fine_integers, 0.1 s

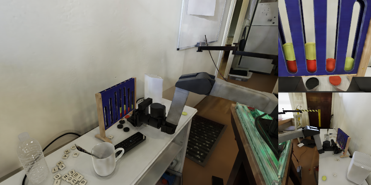R 616 -76 20, 96 -27 -4, -27 -96 0, 27. Camera 318 567 504, 32 -85 -41, -94 -35 0
61580,-7586,1958,21124,-2919,20326,2660

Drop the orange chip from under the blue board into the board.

61896,-7697,1928,21074,-2991,20298,0
